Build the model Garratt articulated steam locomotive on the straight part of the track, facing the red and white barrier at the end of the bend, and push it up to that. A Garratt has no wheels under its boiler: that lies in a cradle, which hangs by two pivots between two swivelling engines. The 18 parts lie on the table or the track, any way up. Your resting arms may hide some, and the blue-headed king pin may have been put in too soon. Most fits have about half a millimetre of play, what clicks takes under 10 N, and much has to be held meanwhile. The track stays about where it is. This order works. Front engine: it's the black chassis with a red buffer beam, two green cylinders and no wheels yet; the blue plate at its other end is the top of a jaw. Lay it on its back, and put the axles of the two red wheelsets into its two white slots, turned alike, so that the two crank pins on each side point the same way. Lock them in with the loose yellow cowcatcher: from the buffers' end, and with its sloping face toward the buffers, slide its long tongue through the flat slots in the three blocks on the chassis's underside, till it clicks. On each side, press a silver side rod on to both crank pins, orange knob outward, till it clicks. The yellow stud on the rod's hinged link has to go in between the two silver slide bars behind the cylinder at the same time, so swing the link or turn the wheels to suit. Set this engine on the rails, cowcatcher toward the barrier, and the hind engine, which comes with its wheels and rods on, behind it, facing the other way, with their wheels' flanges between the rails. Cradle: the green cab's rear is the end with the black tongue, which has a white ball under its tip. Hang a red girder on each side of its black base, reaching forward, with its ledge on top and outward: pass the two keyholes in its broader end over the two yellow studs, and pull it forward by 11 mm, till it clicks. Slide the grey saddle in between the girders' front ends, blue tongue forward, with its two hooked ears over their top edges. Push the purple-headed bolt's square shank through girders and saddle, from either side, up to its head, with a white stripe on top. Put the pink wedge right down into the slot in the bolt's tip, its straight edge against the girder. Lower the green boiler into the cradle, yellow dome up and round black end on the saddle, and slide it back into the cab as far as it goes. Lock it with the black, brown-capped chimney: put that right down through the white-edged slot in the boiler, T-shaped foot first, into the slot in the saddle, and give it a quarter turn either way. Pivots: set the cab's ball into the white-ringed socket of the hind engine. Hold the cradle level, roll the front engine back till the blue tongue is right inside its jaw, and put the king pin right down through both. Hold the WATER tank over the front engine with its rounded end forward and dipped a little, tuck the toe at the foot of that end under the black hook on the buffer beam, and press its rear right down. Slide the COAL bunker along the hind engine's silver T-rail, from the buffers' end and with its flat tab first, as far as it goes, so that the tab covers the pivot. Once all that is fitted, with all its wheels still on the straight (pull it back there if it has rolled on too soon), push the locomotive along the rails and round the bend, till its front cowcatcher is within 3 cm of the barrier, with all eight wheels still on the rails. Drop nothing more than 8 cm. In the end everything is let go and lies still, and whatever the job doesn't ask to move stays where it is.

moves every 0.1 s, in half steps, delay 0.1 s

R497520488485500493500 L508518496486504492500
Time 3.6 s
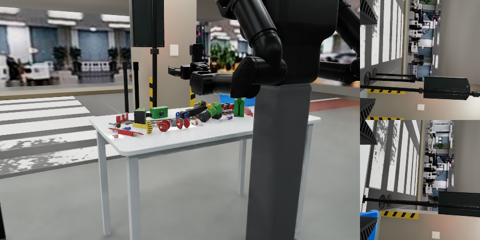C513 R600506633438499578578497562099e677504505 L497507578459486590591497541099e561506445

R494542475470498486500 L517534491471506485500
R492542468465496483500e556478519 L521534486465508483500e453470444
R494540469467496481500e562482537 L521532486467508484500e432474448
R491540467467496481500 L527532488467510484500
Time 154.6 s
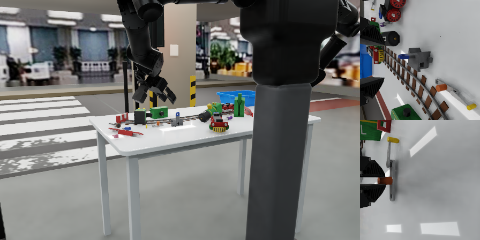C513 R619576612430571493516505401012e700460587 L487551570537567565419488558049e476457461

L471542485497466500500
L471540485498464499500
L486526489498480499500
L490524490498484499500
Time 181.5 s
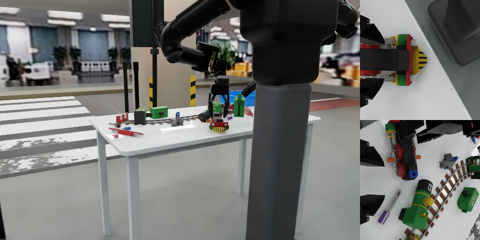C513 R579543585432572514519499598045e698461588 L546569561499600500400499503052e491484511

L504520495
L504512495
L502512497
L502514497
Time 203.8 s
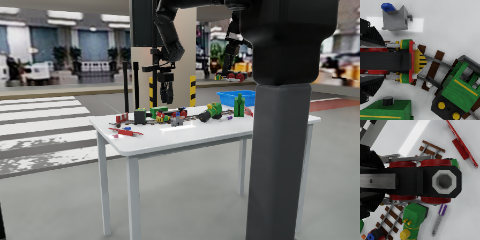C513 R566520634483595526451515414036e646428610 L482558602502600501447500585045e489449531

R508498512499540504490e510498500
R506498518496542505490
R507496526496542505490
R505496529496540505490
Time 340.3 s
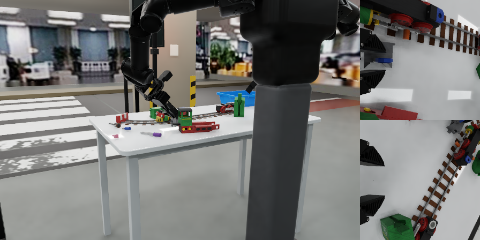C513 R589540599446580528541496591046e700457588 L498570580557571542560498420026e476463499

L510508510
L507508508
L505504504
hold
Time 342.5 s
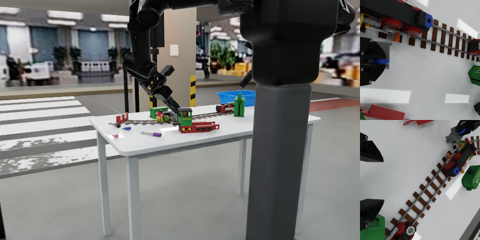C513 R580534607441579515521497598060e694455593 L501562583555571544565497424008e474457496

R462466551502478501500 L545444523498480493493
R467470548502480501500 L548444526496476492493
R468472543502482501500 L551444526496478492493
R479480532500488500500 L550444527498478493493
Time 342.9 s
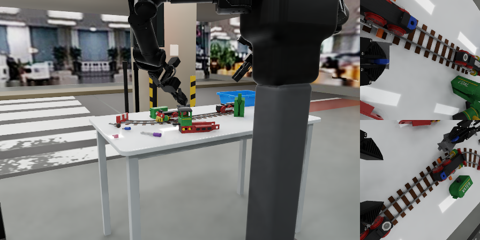C513 R571527617438579504503497600064e688454598 L510551588550570551578490438008e472450491

R485486522500492500500 L550444527498476493493
R490492515500494500500 L550446524498478493493
R495496509 L550450530498480493493
L554456535498478490493
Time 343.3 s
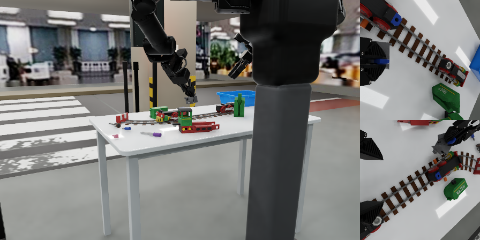C513 R569524620438578501498497600064e685453600 L518543592544569557586485451008e471447490

L551462533499482492493
L552472534501482493493
L554480541499480492493
L557484538500484490493
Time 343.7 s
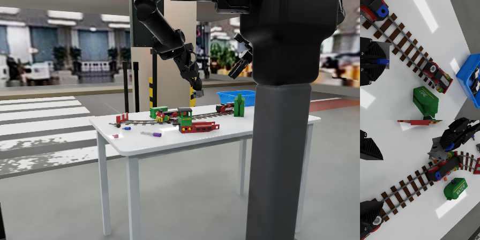C513 R569525620438578501498497600064e685453600 L529536601538568563592479468008e472447496

L554486538502484491493
L557488541499482492493
L557486538499484492493
L553484540500484490493
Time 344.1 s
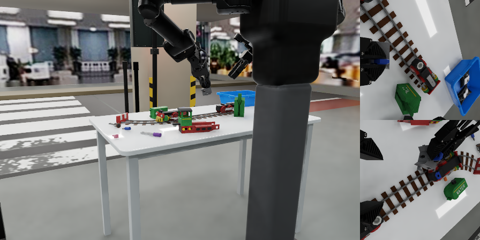C513 R569525620438578501498497600064e685453600 L538534608533566567594474479008e474449504

L550488540500482490493
L550488537501484493493
L528492522501490496493
L522492517501492496493
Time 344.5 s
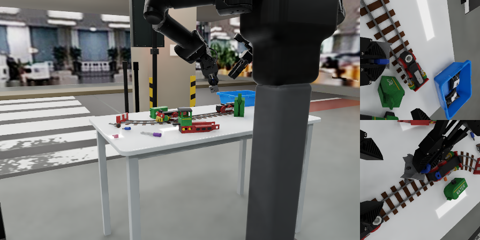C513 R569525620438578501498497600064e685453600 L548531615529564571594469489008e478453513

L519494521499490494493
L527492521499492494493
L517494517500492497493
L514496514501494498493
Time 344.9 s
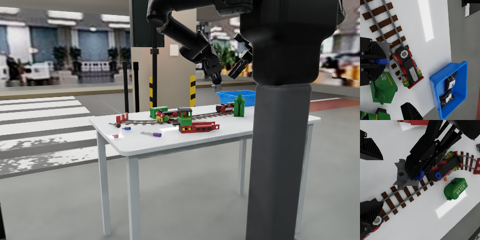C513 R569525620438578501498497600064e685453600 L553530619526564572594466496008e480455517

L513496513500496497493
L510496510500496497493
L508496512501494498493
L511498509501494498493
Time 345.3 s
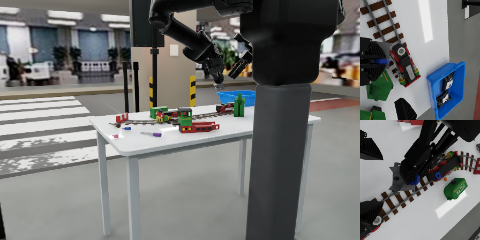C513 R569525620438578501498497600064e685453600 L555530621525564573594465499008e482456520

L509498507
L503498505
L500498503
hold
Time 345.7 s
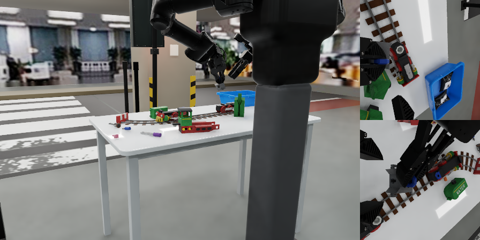C513 R569525620438578501498497600064e685453601 L556529622524563573593465500008e483456521

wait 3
R484518500500502503500
R472532503
R477536497
R481528498
R483526499502500501500
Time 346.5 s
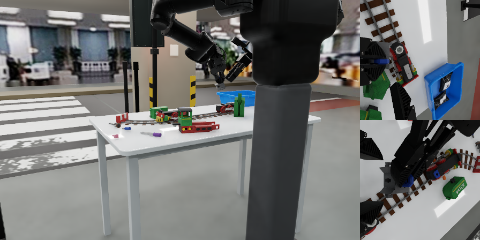C513 R565529621437578502499496600064e682456602 L556529622524563574593464500008e483457521

R484524497
R493516497
R491512498
R490512500
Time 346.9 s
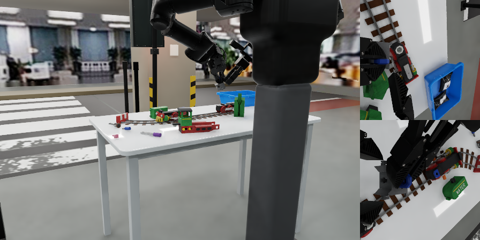C513 R562533621436577503499496600064e679458602 L556529622524563574593464500008e483457521

R490514497
R491514498
R494510498
R494510498
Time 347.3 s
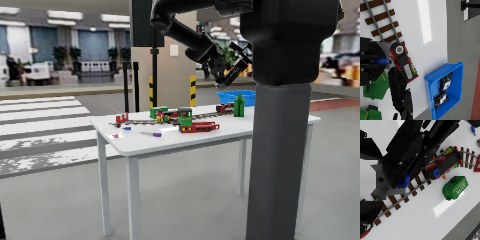C513 R560535622436577503499496600064e677459603 L556529622524563574593464500008e483457521

R493510497
R495508496
R498504499
hold
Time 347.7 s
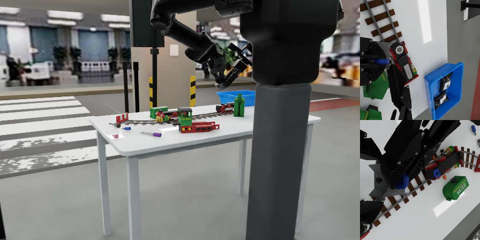C513 R559536622436577503499496600064e676460603 L556529622524563574593464500008e483457521

R498502496
R498502496
R498502496
hold
R498502499499500502460
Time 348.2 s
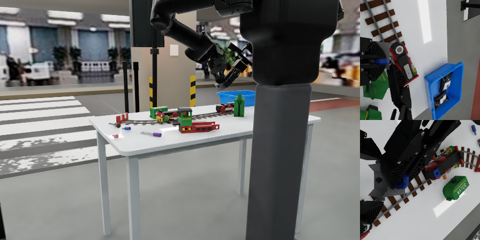C513 R559536621436577503499496600064e676460603 L556529622524563574593464500008e483457521

R500500500499500502460
R503502500500502500460
R503500500500500500460
R502500501500500500460
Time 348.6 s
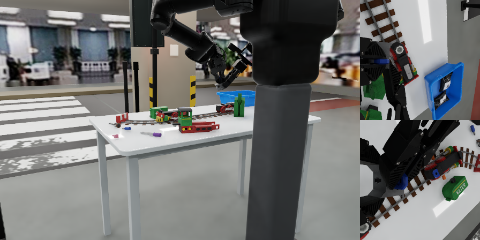C513 R559536621436577502499496600048e676460603 L556529622524563574593464500008e483457521

R502500501500500500460
hold
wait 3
L499500502498500499514
L499500502498500499514
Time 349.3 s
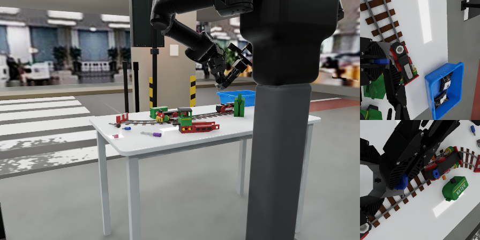C513 R559536621436577502499496600048e677460603 L556529622524563573593464500008e483457521

L499500502500500500512
L500500500500500500506
hold
hold
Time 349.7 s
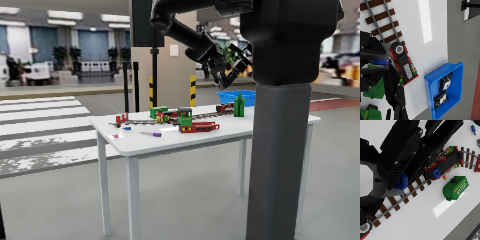C513 R559536621436577502499496600048e677460603 L556529622524563573593464500020e482456520

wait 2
L492480475500500500507
L485460452500500500507
L484456449500500500524
L491462454500502500521
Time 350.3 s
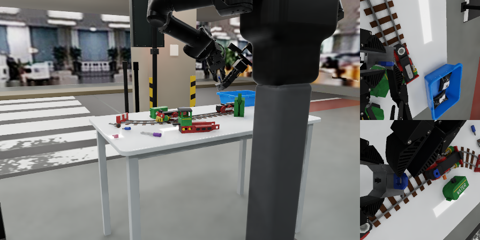C513 R559536621436577502499496600048e677460603 L553523615524563574593464501030e479454515

L496480473500500500516
L499494492500500500507
L502500497
hold
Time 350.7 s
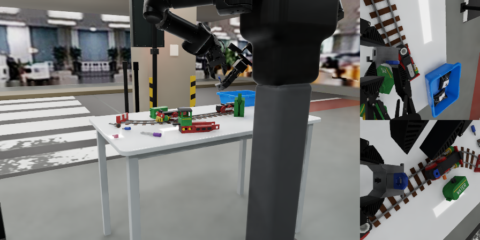C513 R559536621436577502499496600048e677460603 L553521612524563574593464501045e477451510

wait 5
L468508472498510512500
L438516446497522526500
L419520438495522532500
L423518436496524530500
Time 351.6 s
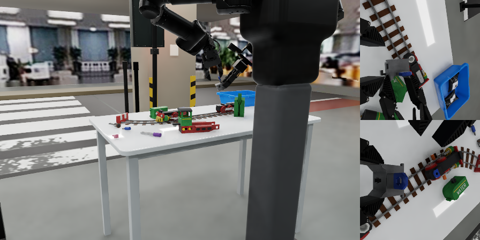C513 R559536621436577502499496600048e677460603 L543524603523569569597478489046e474447502

L423516436496524530500
L422518435495522532500
L425516437496524530500
L423516436496524530500
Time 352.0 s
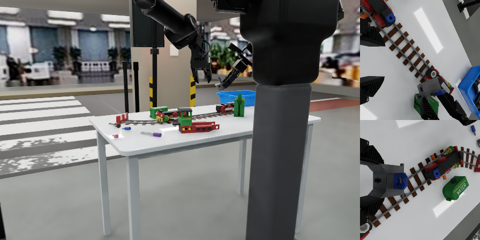C513 R559536621436577502499496600048e677460603 L527528589519575563596499471046e471442487

L422518435496524530500
L425518437495524529500
L426518436495524529500
L425516437495524529500
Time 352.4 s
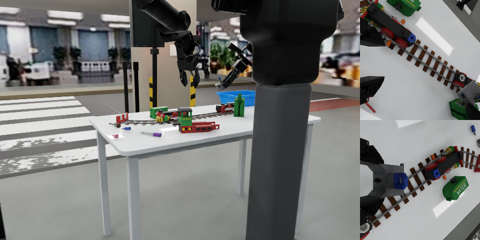C513 R559536621436577502499496600048e677460603 L513531577514580558588517456046e472441474

L427518434494524526500
L427518434493526525500
L428520433491526524500
L430518437491526524500
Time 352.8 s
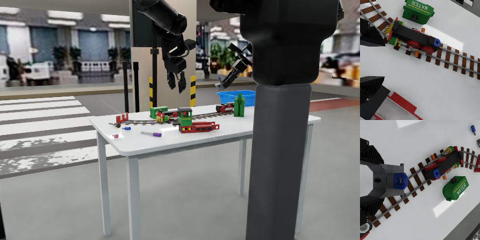C513 R559536621436577502499496600048e677460603 L494535562507586551570532436046e476446456

L447520445492524519500
L461524453491524518500
L471528459488528521500
L481534459487534523500
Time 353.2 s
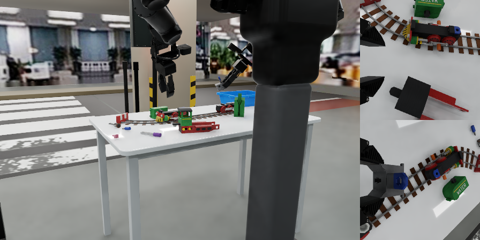C513 R559536621436577502499496600048e677460603 L486539553503589545553537423046e481450446

L490534464487532520500
L494532469488528518500
L497530475489528517500
L501532473488528516500
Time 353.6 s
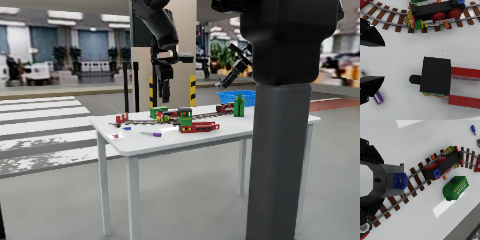C513 R559536621436577502499496600048e677460603 L484545547498593537528536411046e481450446

L500532472486530514500
L501534470486532514500
L495534471486532514500
L499534469484532513500
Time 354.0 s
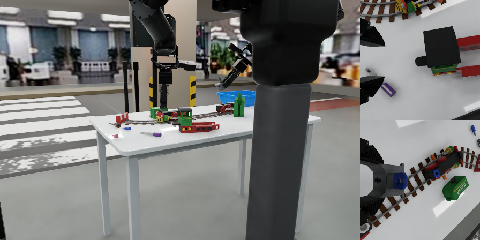C513 R559536621436577502499496600048e677460603 L483551541495595529503529404046e480450447

L497532472484530513500
L500532472484530513500
L498530473484530513500
L500532472486530512500
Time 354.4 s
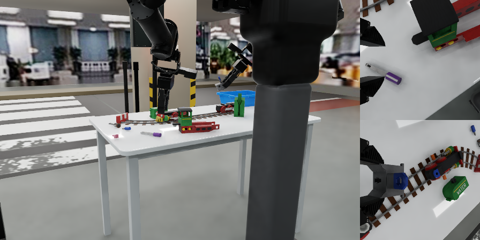C513 R559536621436577502499496600048e677460603 L483557536490597521478518404046e478449451

L498530473486530512500
L498532470486530512500
L498530473486530512500
L498530470484530513500
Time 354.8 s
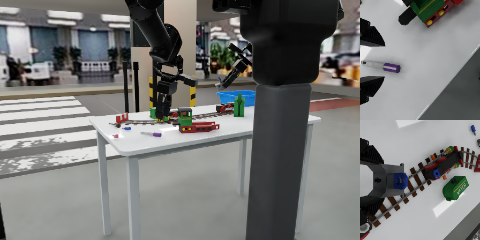C513 R559536621436577502499496600048e677460603 L482563531485598514456506410046e477449455

L501518483489518507500
L503510490496504502500
L500504497
L502502497
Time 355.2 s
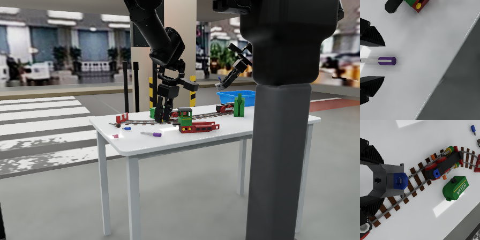C513 R559536621436577502499496600048e677460603 L482565528482598510448499415046e476450458

hold
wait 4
L495526503498502499491
L491546508497502498491
L489540501496500499492
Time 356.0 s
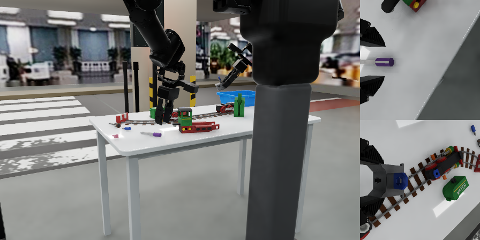C513 R559536621436577502499496600048e677460603 L482569529483598510447499415042e475450460

L490532500
L493532499
L494524501
L494520498
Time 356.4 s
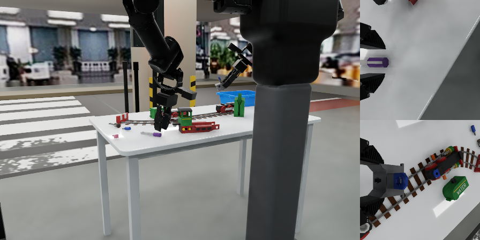C513 R559536621436577502499496600048e677460603 L481575530483598509446498416037e473451467

L496518499
L497518498
L497512498
L496512499
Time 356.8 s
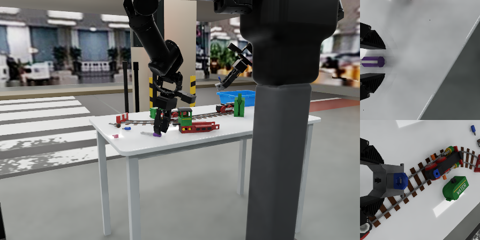C513 R559536621436577502499496600048e677460603 L480578530483598509446498416037e473452470

L497514500
L497516500
L496512499
L496506499
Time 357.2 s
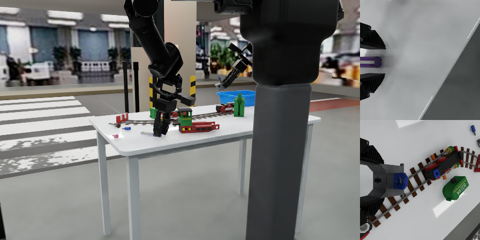C513 R559536621436577502499496600048e677460603 L480581530483598509446498416037e472453472

hold
hold
hold
L500500500498498499464
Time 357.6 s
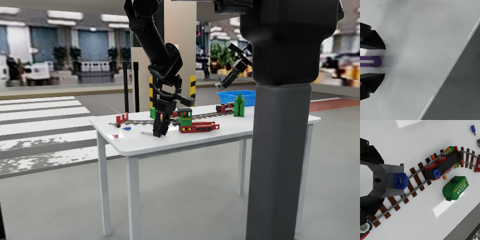C513 R559536621436577502499496600048e677460603 L479581530483598509447498416037e472453472

L500500500498500499464
L499500502500500500472
L499500502500500500484
L499500502500500500484
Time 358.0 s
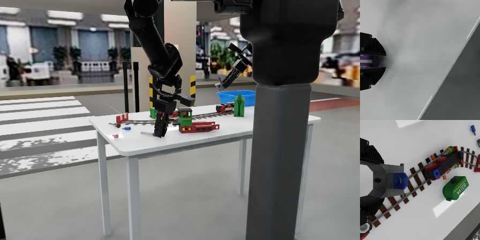C513 R559536621436577502499496600048e677460603 L479582530483598508447498415017e472453471

L500500500500500500484
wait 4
R497500498510488498490 L501470498
R493500492520474498490 L502442494500502500490
R491500485521468499490 L509432476503516500490
R493502487522468498490 L518434455504526498490
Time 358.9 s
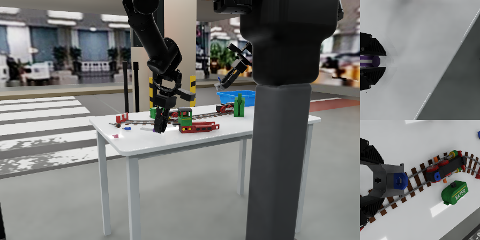C513 R559536621437577502487487598048e676459604 L480575528483598508444497417017e474451465

R494500488522468498490 L544452445502530497490
R493498487522466498490 L563464456504534498490
R494500488522468498490 L595480468504536498490
R493500487521468496490 L614492476504534501490
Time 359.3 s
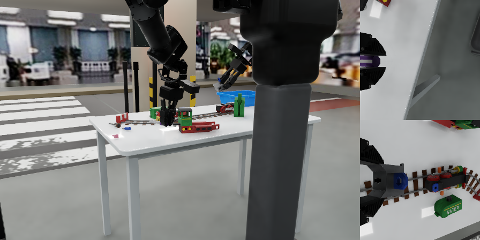C513 R557536619438578501464470589048e675458604 L489566518486598514427499432017e480450447

R494502488521468496490 L630500476503534500490
R492500491521468499490 L632502473502534497490
R495502491521468499490 L629504480501532496490
R496502492522468498490 L629508483500530497490
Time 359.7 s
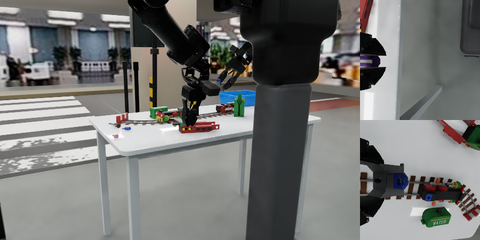C513 R555536617439579499442456569048e673456606 L516565514490597520411500454017e479453453

R496502492522468498490 L628516497501526498490
R495502493521468499490 L631522500500520497490
R497502495521468499490 L628524503498520499490e506592679
R497502495522470498490 L626526506500520500490e534604656
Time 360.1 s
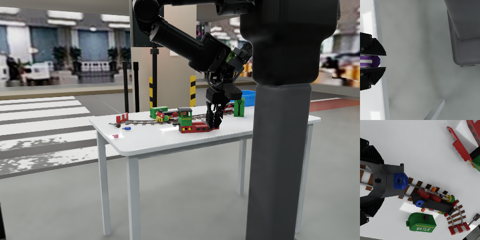C513 R554537615440580497429448548048e672454606 L538568516492597523405500468017e474461476

R495502493522468498490 L587538523501516498490
R493502492522464498490 L549548534501510498490
R495504493524462499490 L508542537
R495504491524462499490 L493532528
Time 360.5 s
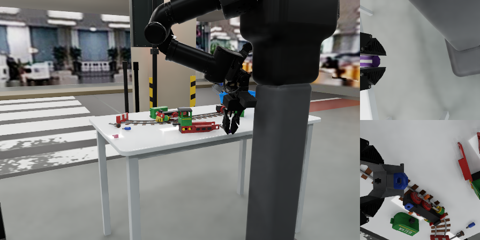C513 R553537613442581496420443518048e669452608 L553576521495597525403500477017e480475498

R496506486522466498490 L489520517
R493506484521468499490 L494510511
R493508479520468501490 L498504506
R495510481518470499490e477482507
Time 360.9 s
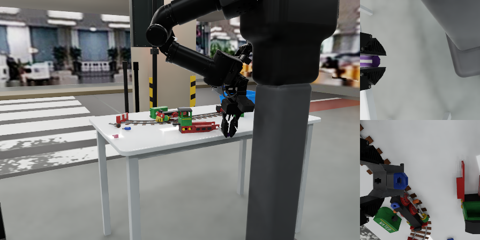C513 R552538609444582495419443487048e665450609 L552579523494597525403500477017e481476500

R496512476517472498490e477484507
R496514473517474501490
R498510483509486502490
R500504490
